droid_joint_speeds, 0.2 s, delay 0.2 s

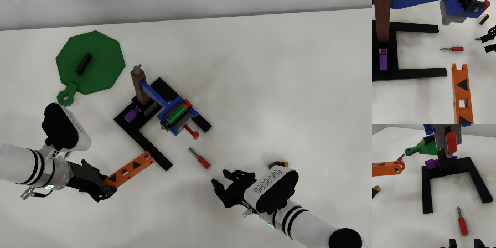R joints 13 84 -166 -101 140 -26 -82, 278 -97 58, 53 51 -68, 56 -81 -17, 26. L joints -47 -66 153 90 -111 -43 27, 279 140 120, -5 -39 -92, -83 -50 25, 22. Camera 111 -3 1038, 29 -3 -96, -9 -100 0

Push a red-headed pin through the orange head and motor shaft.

[0.02, 0.05, 0.01, -0.03, 0.32, -0.16, -0.64, 0.58, 0.00, 0.00, 0.00, 0.00, 0.00, 0.00, 0.00, 1.00]
